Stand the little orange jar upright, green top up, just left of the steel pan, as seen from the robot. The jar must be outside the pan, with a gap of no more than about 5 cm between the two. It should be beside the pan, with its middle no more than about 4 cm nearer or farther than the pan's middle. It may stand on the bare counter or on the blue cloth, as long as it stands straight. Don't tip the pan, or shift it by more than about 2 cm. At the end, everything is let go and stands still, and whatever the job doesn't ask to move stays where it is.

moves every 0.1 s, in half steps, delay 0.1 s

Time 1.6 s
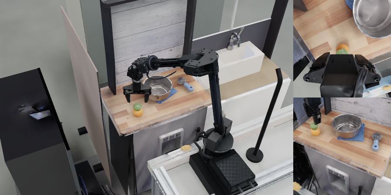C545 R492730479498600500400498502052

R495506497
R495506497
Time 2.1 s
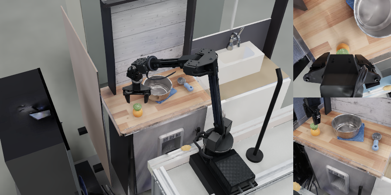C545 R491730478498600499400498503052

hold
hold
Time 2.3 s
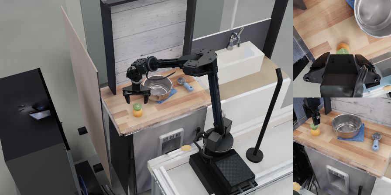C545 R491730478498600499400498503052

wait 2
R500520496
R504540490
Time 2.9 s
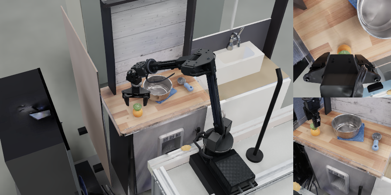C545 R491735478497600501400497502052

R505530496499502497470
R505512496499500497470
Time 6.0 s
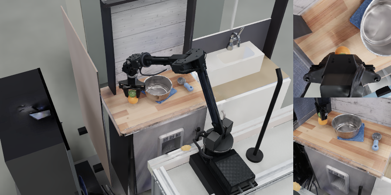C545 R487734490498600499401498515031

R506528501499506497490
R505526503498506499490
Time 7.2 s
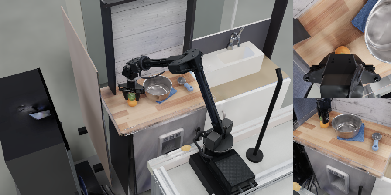C545 R486739491498600500401498517031

R503504499
hold
R503502499501502498516
R502502501501502498516
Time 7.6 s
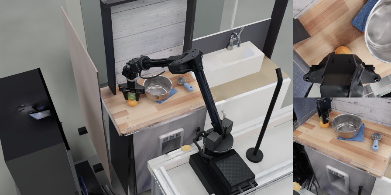C545 R487740491498600500402498517033

R500502500498502499512
R497496501
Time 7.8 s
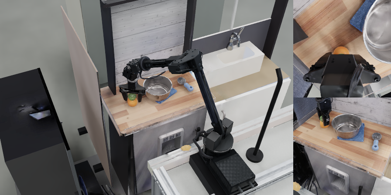C545 R487741491498600499402498518045

R497496501
R494496501
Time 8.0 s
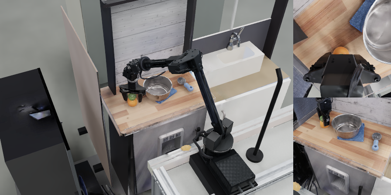C545 R487741491498600499402499519046

R497498501
R498470499
R499440497
R505414480502500501506
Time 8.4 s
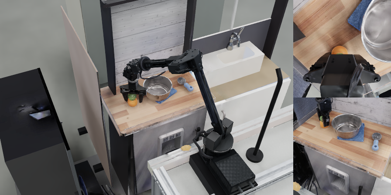C545 R488740490501600497402501519046

R512394461504500505506
R522408438504498505500
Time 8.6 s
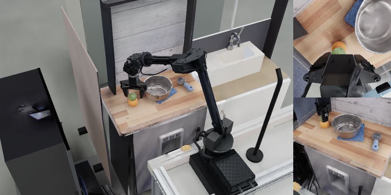C545 R489731489500600497402500521050

R529430426
R518462448
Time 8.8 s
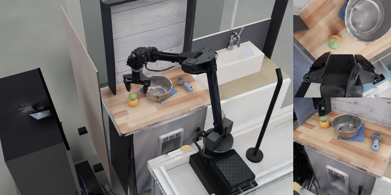C545 R493723484498600499403499523051

R504482479
R499494494
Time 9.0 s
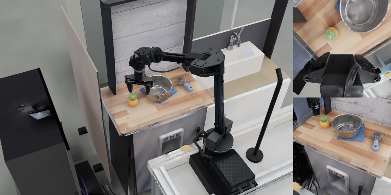C545 R494719480497600499402497522051

R500498496
R501500494
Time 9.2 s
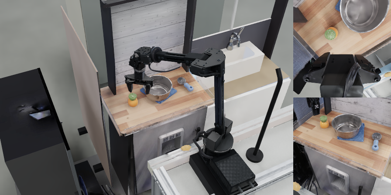C545 R494719480497600499402497522051

R500500496
R500500496
hold
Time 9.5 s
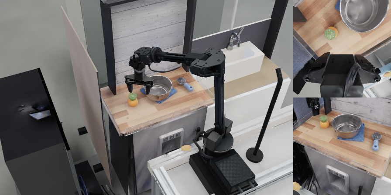C545 R494719480497600499402498521051

hold
hold
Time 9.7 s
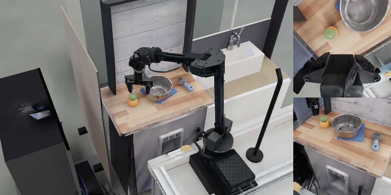C545 R494719479498600499402498521051

hold
hold
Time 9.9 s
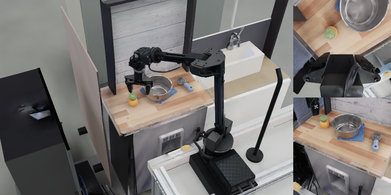C545 R494719479498600499402498521051

hold
hold
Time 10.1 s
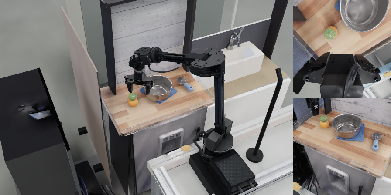C545 R494719479498600499402498521051

hold
hold
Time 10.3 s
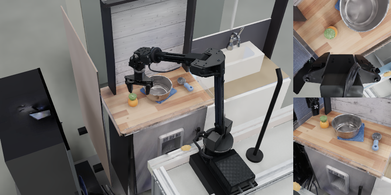C545 R494719479498600499402498521051

hold
hold
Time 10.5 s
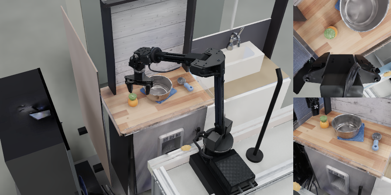C545 R494719479498600499402498521051

hold
hold
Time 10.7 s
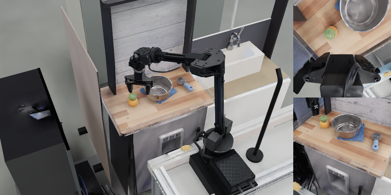C545 R494719479498600499402498521051

done
